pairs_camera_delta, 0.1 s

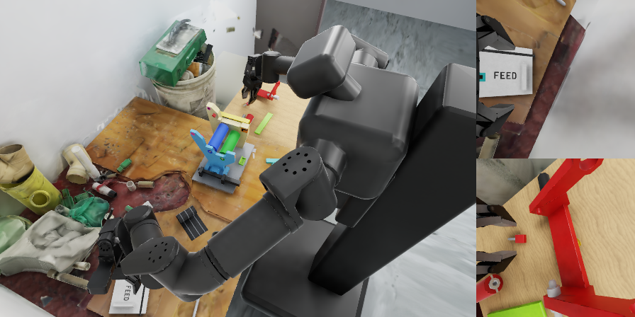R 49 -297 1463, -20 68 70, 59 66 -47, 41. L -351 396 878, -5 91 42, -100 -3 -6, 85. Camera 1028, 0 -58 -82

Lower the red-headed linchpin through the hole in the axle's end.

R: position x=-3 y=+7 z=+6 rotation rx=-0.1 ry=-0.2 rz=-0.1 grip=-1 | L: position x=+0 y=+0 z=+0 rotation rx=+0.0 ry=+0.0 rz=+0.0 grip=-1
